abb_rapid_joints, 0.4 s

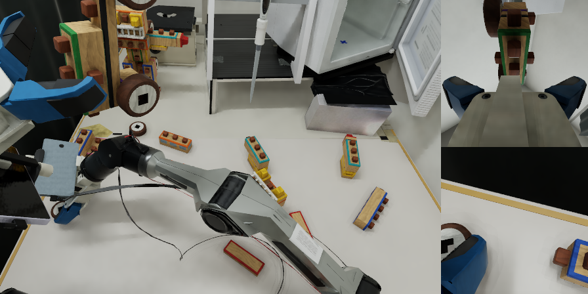R joints 57 149 -135 27 43 85, 264 340 11, -5 68 -73, 99 14 7, 48. L joints -18 27 -50 -74 32 18, 154 123 532, 63 -70 33, 76 65 -5, 29. Camera -136 -16 705, 66 -5 -75, -3 -100 5
T_ROB_R: MoveAbsJ [56.9,149.2,-135.1,27.5,43.4,85.0], vmax, fine, tool0;
T_ROB_R: g_MoveTo 47.6;
T_ROB_L: MoveAbsJ [-18.2,27.1,-50.1,-74.0,31.8,18.2], vmax, fine, tool0;
T_ROB_L: g_MoveTo 29.3;

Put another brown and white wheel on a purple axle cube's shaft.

T_ROB_R: MoveAbsJ [56.8,149.5,-136.0,27.2,44.4,85.5], vmax, fine, tool0;
T_ROB_R: g_MoveTo 4.1;
T_ROB_L: g_MoveTo 0.0;
